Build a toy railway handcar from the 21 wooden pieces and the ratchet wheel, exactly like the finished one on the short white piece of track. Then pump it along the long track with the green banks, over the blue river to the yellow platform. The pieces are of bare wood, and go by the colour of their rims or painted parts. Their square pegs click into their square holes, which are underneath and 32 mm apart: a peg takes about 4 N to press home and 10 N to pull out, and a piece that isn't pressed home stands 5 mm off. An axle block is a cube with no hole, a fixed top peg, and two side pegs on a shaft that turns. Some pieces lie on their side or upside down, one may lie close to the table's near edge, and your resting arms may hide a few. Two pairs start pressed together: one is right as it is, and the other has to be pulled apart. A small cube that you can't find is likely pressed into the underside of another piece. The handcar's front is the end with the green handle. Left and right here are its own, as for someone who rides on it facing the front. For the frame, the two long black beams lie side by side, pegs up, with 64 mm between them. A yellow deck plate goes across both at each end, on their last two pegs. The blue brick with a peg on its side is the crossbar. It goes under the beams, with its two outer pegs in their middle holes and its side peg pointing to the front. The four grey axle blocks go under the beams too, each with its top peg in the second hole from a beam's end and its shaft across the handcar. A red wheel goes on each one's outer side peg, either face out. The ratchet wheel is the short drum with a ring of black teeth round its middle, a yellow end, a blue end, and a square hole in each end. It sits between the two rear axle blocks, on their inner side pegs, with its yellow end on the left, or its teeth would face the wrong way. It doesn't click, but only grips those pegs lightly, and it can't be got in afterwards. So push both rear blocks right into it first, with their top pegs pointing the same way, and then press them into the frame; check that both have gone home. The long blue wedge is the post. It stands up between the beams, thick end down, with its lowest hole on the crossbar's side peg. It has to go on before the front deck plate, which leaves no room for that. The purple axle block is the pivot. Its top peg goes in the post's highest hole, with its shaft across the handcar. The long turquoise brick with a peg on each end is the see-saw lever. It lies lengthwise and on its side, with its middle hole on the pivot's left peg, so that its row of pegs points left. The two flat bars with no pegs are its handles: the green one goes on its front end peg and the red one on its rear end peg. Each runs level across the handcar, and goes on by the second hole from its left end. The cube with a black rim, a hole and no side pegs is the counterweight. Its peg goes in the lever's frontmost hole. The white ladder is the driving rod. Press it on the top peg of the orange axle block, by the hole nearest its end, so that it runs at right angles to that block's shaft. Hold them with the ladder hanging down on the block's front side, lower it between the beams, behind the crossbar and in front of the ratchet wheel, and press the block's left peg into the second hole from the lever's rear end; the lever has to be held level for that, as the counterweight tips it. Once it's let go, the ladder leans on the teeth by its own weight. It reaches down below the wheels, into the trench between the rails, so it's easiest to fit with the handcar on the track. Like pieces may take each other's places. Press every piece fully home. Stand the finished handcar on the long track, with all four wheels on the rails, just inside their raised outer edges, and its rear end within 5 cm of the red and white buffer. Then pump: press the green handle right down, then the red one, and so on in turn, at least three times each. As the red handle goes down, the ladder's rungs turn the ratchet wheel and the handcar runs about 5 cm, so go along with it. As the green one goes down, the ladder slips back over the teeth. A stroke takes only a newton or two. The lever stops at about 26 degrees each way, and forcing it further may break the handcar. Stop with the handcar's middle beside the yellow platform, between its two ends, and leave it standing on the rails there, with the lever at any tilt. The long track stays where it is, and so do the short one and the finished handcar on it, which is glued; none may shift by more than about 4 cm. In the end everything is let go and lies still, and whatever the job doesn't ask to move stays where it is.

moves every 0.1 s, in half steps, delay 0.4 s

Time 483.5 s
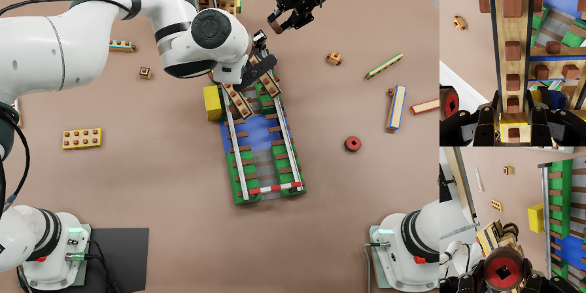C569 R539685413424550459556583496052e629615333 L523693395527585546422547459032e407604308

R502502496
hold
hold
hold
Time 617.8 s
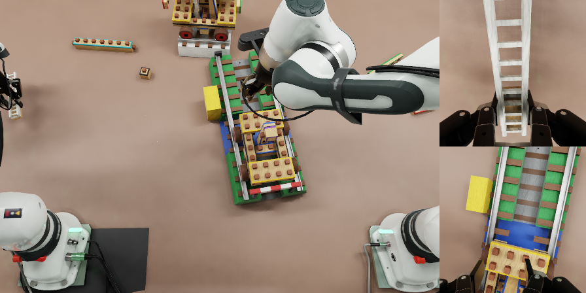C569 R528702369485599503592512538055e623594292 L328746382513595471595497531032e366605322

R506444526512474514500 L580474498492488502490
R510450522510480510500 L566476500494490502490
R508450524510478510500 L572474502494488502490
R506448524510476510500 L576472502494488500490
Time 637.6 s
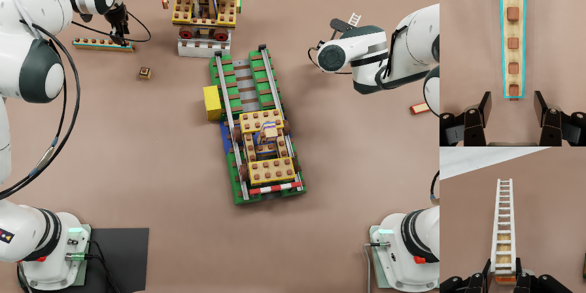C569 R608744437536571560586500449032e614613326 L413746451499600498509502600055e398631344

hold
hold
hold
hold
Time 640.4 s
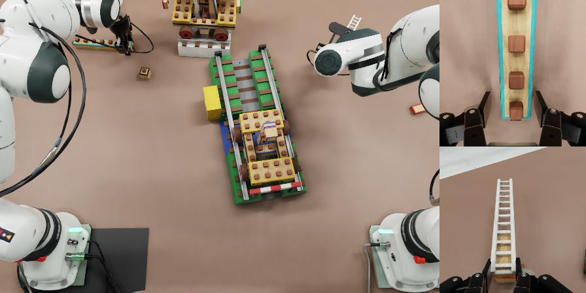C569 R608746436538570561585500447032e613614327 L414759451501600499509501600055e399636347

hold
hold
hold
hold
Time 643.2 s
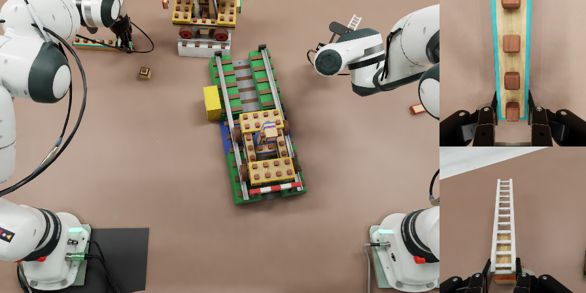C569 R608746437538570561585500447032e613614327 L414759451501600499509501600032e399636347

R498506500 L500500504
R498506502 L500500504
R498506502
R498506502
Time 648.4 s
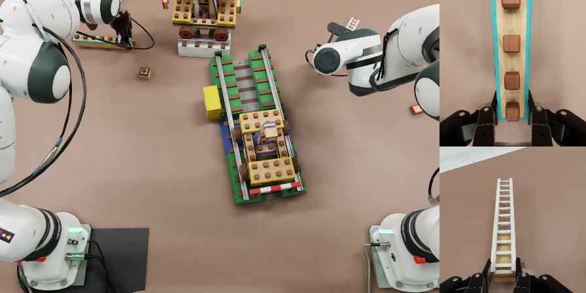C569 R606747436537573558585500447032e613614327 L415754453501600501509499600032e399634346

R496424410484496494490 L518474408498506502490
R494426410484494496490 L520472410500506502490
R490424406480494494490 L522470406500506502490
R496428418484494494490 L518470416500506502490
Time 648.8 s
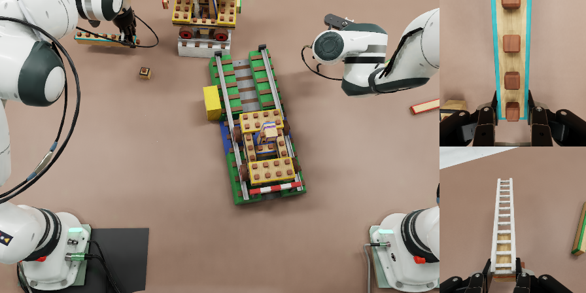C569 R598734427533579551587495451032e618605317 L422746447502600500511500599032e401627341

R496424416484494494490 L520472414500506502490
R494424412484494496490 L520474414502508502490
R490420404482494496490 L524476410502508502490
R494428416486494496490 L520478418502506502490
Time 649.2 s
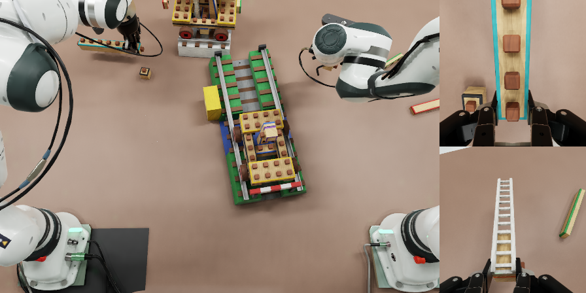C569 R594728417532584544588491454032e621600309 L427745437501600499513501599032e402621335

R492426412484494494490 L510492434
R492428408482492496490 L498506452
R488424400480492496490 L490520466
R492432414486492496490 L488520472
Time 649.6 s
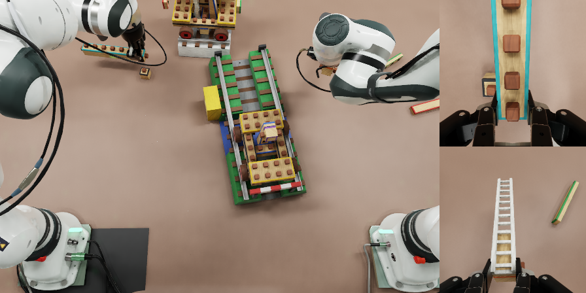C569 R590721408530588537590487458032e625596302 L432743429501600499515501599032e403616330

R492430412486492496490 L490512478
R492430408484492496490 L494504482
R490428402480492498490 L496500484
R494434416484494498490 L496500486
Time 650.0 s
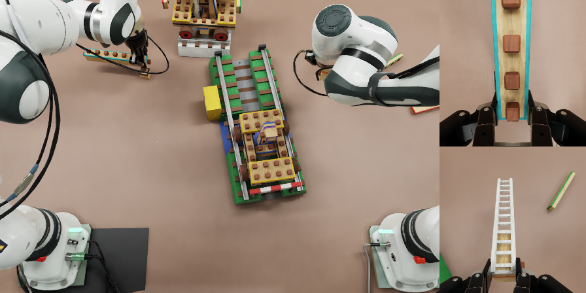C569 R585714398528591529591484463032e628594295 L434744424501600499516500599032e404614328

R492430416484492498490 L496500486
R490428416484492498490 L496498486
R486424410480492498490 L498496486
R488430424484492498490 L500492488
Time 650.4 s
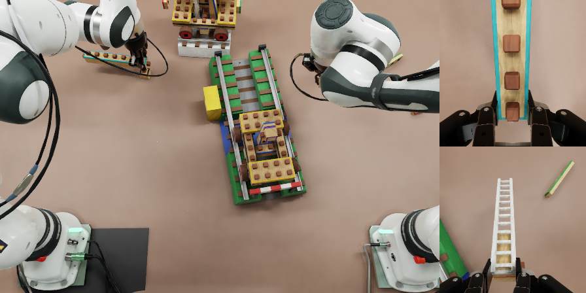C569 R581708387526594521593481468032e631592289 L433745423500600500515500599032e404614328

R488428424484492498490 L500490492
R486428420484492498490 L498490496
R484424412482492498490 L498492498
R490430424484492498490
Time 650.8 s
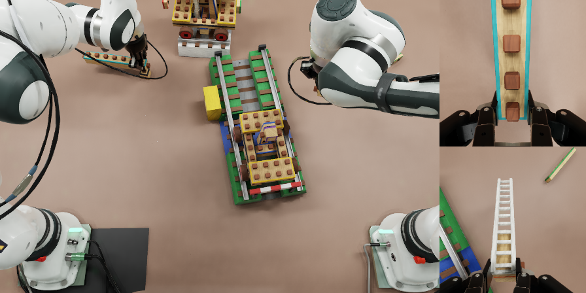C569 R577701377524596513594480473032e633592284 L433747422500600500517500599032e403614327

R490428424484492500490
R490428422484492500490
R488424414482492500490 L502504500
R492432426484492500490 L502504502
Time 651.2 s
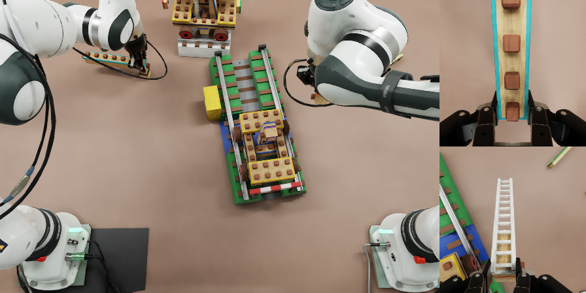C569 R572694367523597505595479479032e635591281 L433745422500600500517500599032e403613327

R492430424484492500490
R492430420484492500490 L500504502
R490426414482492500490 L500504502
R494434424486494500490 L500504502
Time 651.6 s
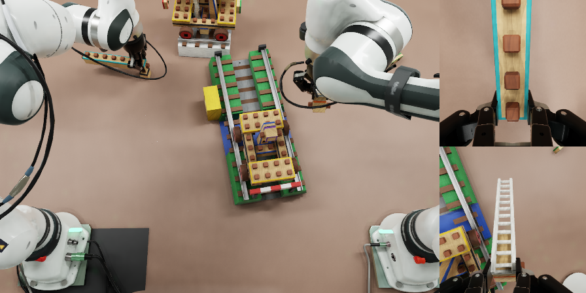C569 R567687358520598497597479485032e636591279 L433745421500600500517500599032e402613326

R494432424484492500490
R494430420484492502490 L500504502
R492426414482492502490
R498432426486492500490
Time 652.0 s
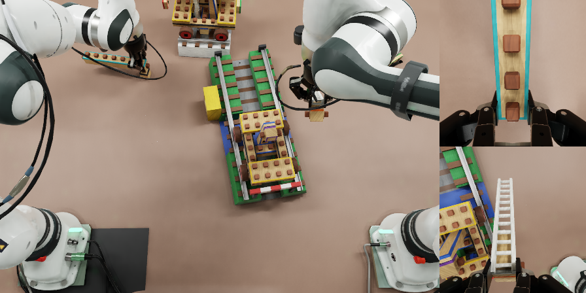C569 R562681348518598488598481491032e637591277 L433745421500600500517500599032e402613326

R498432426486492500490
R496432422484492502490
R492428414482492502490
R498436428486492502490
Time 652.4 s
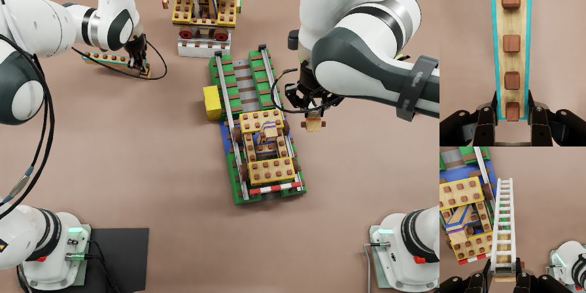C569 R557674338515597480599483496032e637591276 L433745421500600500517500599032e402613326

R498434426486492502490 L500500504
R498432422484492502490 L500498504
R496428416482492502490 L500498504
R502438428486492500490 L500498504
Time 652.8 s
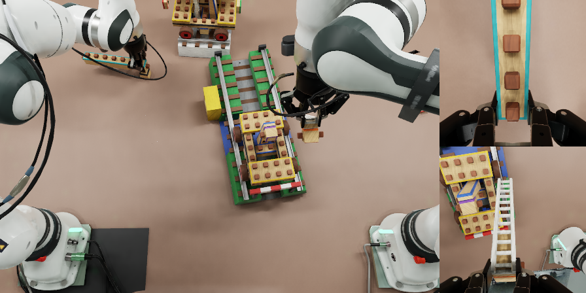C569 R552667329513595472599487501032e637591276 L433745421500600500517500599032e402613327

R496442428484492502490 L500498504
R490446424482490504490 L500498504
R482446416478490504490
R492456436484490500490
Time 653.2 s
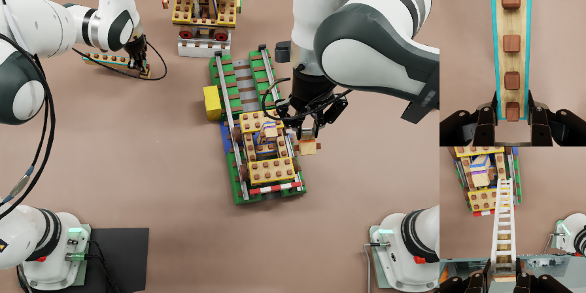C569 R548660319510593463599491506032e637591276 L433746421500600500517500599032e402613327

R498494474490492498490
R500532508492494496490
R496560528492496496490
R498556528492498496490
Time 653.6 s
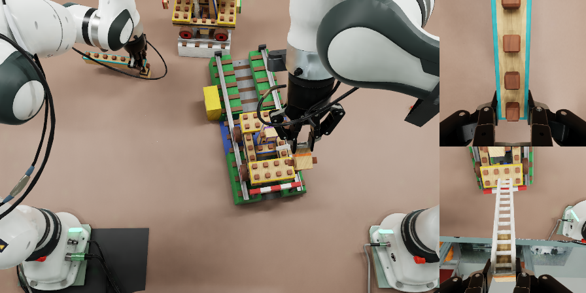C569 R543654308506589455599498510032e637591276 L433745422500600500517500599032e402613327

R504562534494498494490
R510558536496500494490
R514554536
R518548534
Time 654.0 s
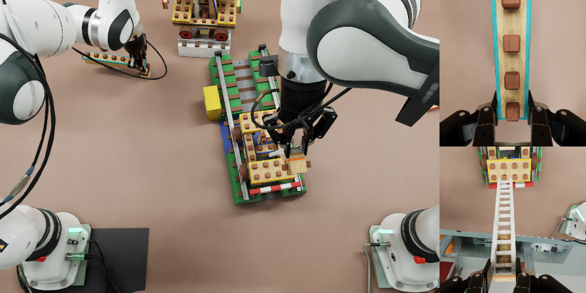C569 R540657309506588452599500514032e635591278 L433745422500600500517500599032e403613327

R522538526
R522530522502498494490
R524524518504498494490
R524520516504498494490
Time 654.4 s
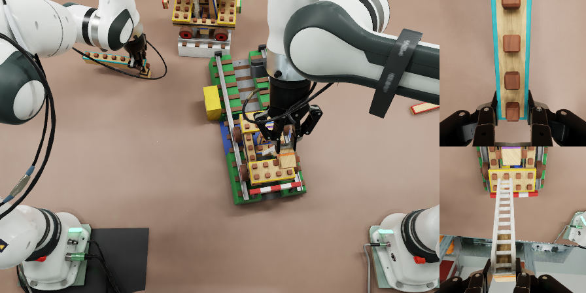C569 R537667314506586449599501514032e630592283 L433745422500600500517500599032e403613327

R526518514504498494490
R526516514504498492490
R528516514504498492490
R528516514504498492490
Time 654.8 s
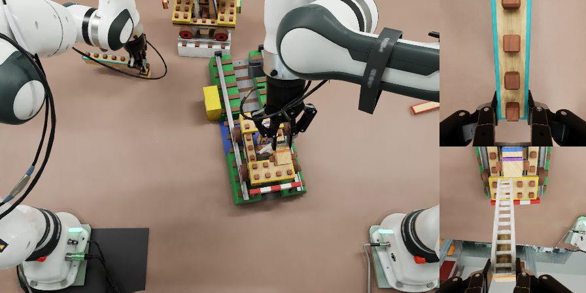C569 R536672318506586449599502513032e628592285 L433745422500600500517500599032e403613327

R528514514504498492490
R528510510504498492490
R528506508506498492490
R528502504506498492490
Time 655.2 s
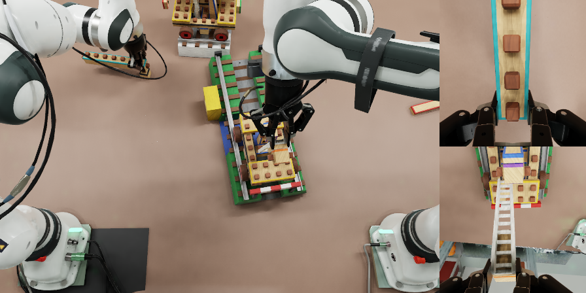C569 R536675319505585448599502513032e627593286 L433745422500600500517500599032e403613327

R530500504506496492490
R530500502506496492490
R530500502506496492490
R528498500504498492490
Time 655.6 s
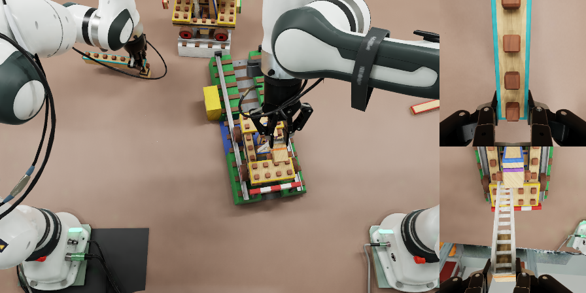C569 R536676321505585448599502513032e626593287 L433745422500600500517500599032e403613327

R524496496502498494490
R518492494
R512492494
R508492496
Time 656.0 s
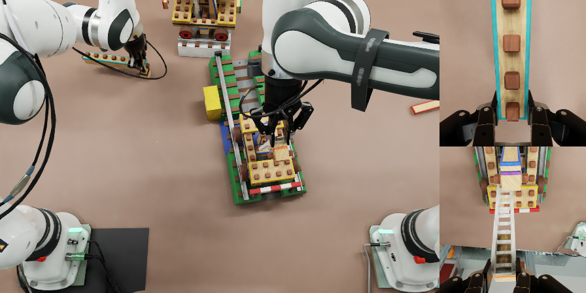C569 R537677321506586449599501514032e626593287 L433745422500600500517500599032e403613327

R506494496
R504498498
R502500498
hold
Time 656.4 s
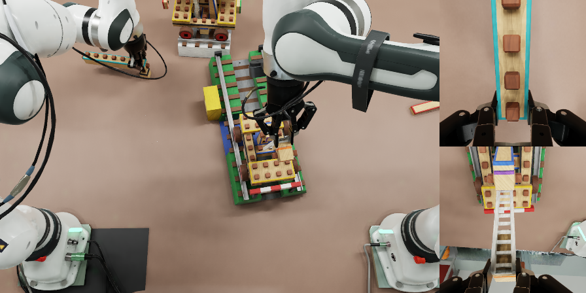C569 R539677321509586450599498515032e626593287 L433745422500600500517500599032e403613327

hold
R496502500
R494500500
R494500500
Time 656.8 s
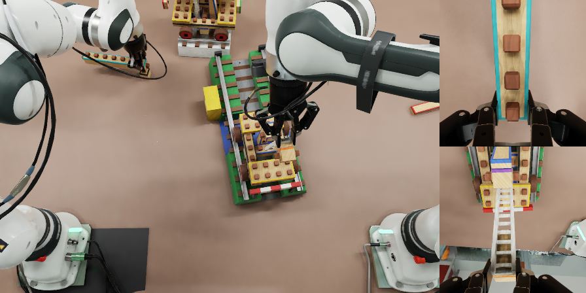C569 R540676321509586450599498515032e627592286 L433745422500600500517500599032e403613327

R494500500
R494500500
R494500500
R494508506 L502506500498502500490
R492516510 L502510498
R492524514 L504512500
R494530514 L504514502
R496538512 L504512502
R496544510 L506510502
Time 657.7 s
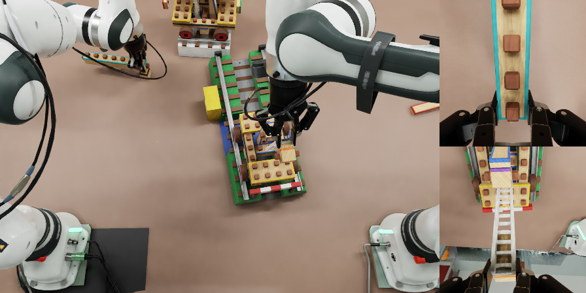C569 R540676321509586450599498514032e627592286 L433745421500600500517500599032e403613327

R496548508 L506508502
R498548508 L506506504
R498538506 L506506504
R496532506496494502490 L506504504
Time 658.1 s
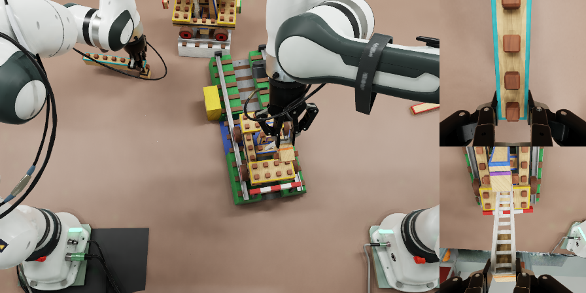C569 R540679321508586450599498513032e627592286 L432746421500600499517501599032e403614327

R496528508494494502490 L504504502
R494526512488494502490 L504504502
R494526514484494502490 L504504502
R492524516480494502490 L504502502
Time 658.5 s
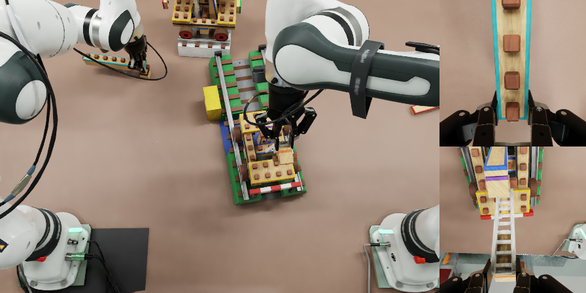C569 R540683321508586450599497512032e626593286 L432747421500600499517501599032e403614327

R490518514478496502490
R486510512480496504490
R482504510482496504490
R484500508484496506490
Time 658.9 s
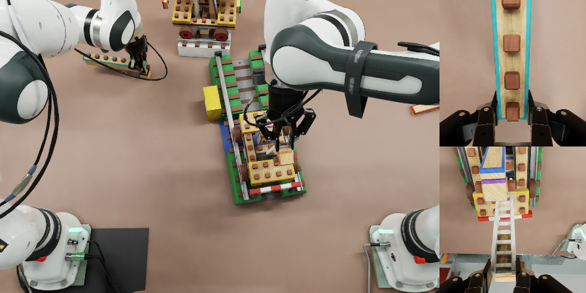C569 R541686322510585448599496512032e625593288 L433747421499600499518501598032e403614328

R484496506486496506490
R484494504488498506490
R484494504488498506490
R484494504488498506490
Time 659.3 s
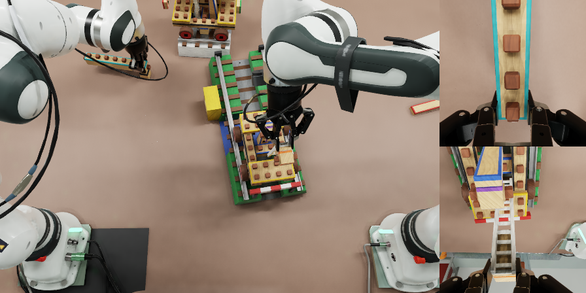C569 R542689323511583445599495513032e623594291 L433747422500600499518501598032e403614328

R488496506490498506490
R490500506494498504490
R494502502
R496500496
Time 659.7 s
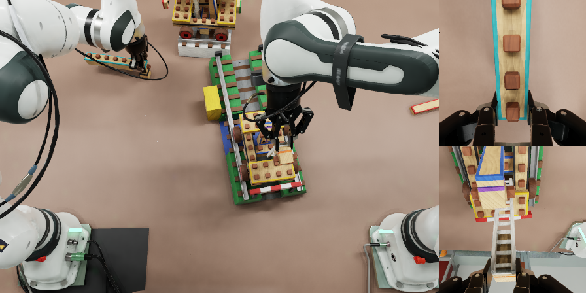C569 R541689323511582443599496514032e622594292 L433747422500600499518501598032e403614328

R498498494
R500498494
R502498498
R504498500
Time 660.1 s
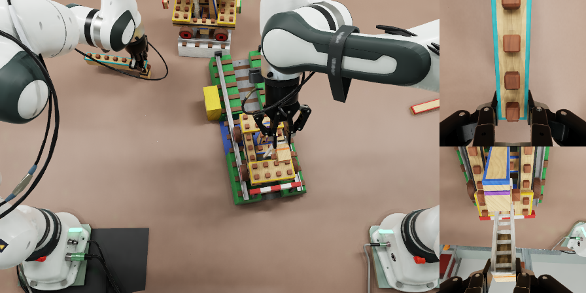C569 R540689325509580440599499514032e620595294 L433747422500600499518501598032e403614328

R506498500
R506498500
R504498500
R504498498
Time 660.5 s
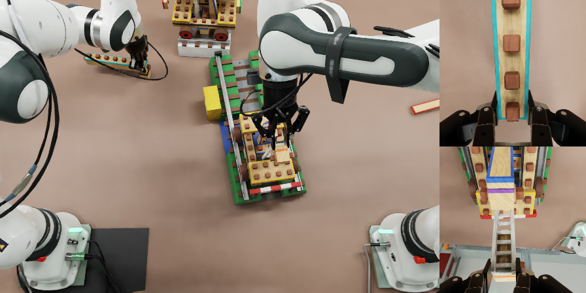C569 R539689324510580440599499515032e620595294 L433747422500600499518501598032e403614328

R504498498
R504498498500502500490
R506498500498502500490
R506504504494502498490
R504510506492500498490
R502518512488500498490
R496526516484500498490
R492528516486500500490
R490530518486498500490
R488528518490498500490
R488526516490496500490
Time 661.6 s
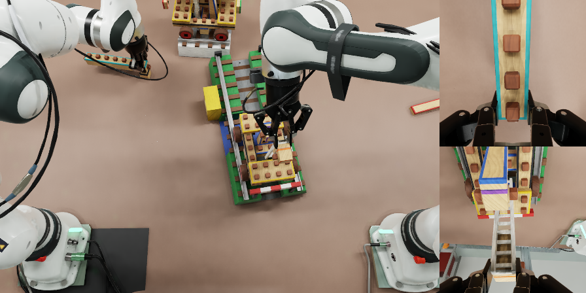C569 R541689325510578439599498514032e620596295 L433747422500600499518501598032e403614328

R488522514492496502490
R488522512492496502490
R488524512492498502490
R488522510494498502490
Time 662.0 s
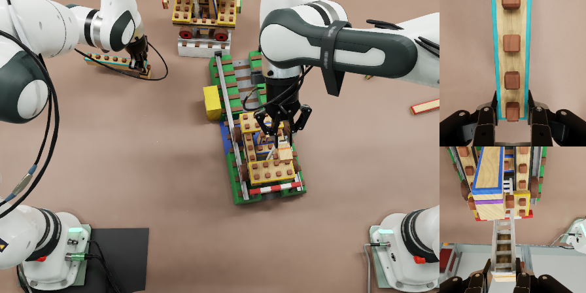C569 R541692326510576435599498513032e618597297 L433747422500600499518501598032e403614328

R488520508494498502490
R488518506494498502490
R488518506494498502490
R488518506494498502490
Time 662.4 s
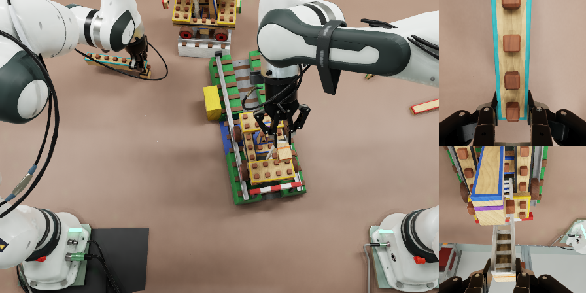C569 R541693327510575435599498513032e617597299 L433747422500600499518501598032e403614328

R490518504494498502490
R492512502
R494504502
R496496500
R500490500
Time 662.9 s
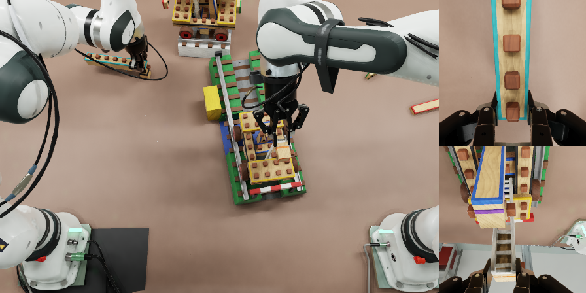C569 R541695328510574433599499514032e616598300 L433747422500600499518501598032e403614328

R502490498
R504492498
R506496496
R506496496
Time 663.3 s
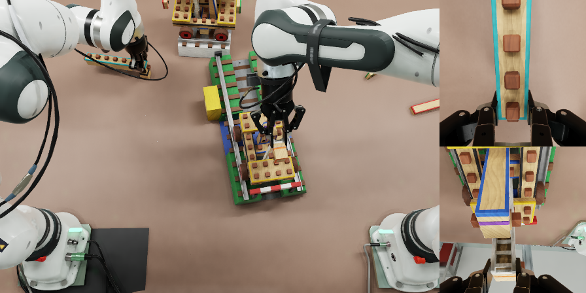C569 R540697328510572432599500514032e614600302 L433747422500600499518501598032e403614328

R506498498
R506498498
R506498498
R506498498
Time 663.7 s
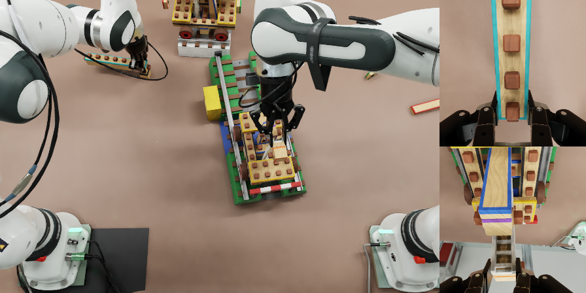C569 R539696328510573432599500515032e614600302 L433747422500600499518501598032e403614328

R506500496
R506502496
R506504496
R504504498
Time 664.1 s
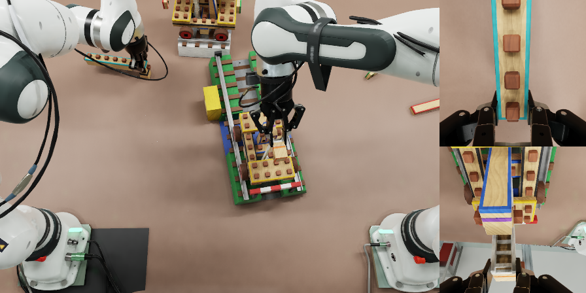C569 R539696328510573432599500515032e614599302 L433747422500600499518501598032e403614328

R502504500
hold
hold
R500516506 L498500498
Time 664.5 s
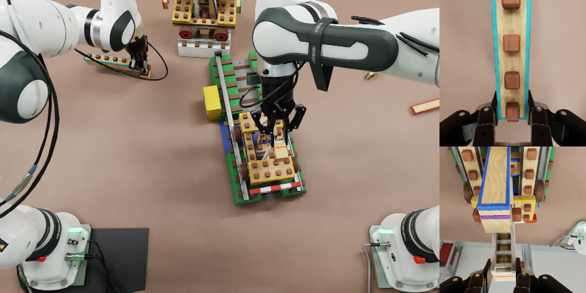C569 R540695328510573432599500515032e614599302 L433747422500600499518501598032e403614328

R500528510498500498490
R500540514 L496500498
R498548516496498498490 L496500498
R496552518494498498490 L496500498
R494554520494496500490
R492550522494496502490
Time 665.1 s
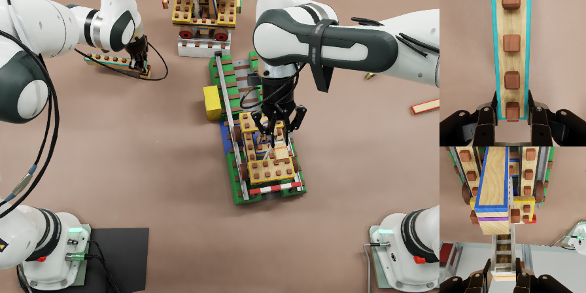C569 R540696328510573432599500514032e614599302 L433748422500600499518501598032e403614328

R492542522494496502490
R490536522494496504490
R490532522494496504490
R488530522496496504490
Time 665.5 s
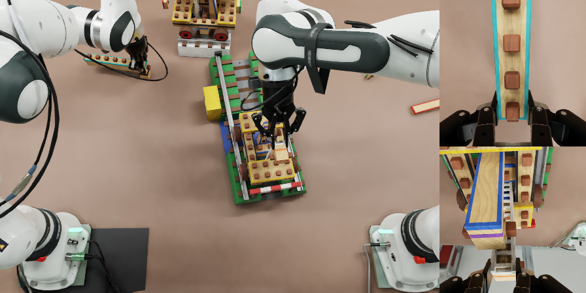C569 R541701328510572431599498513032e613600303 L433748421500600499518501598032e403614328

R486528522496496504490
R486524522496494506490
R486522522496494506490
R486520522496496506490
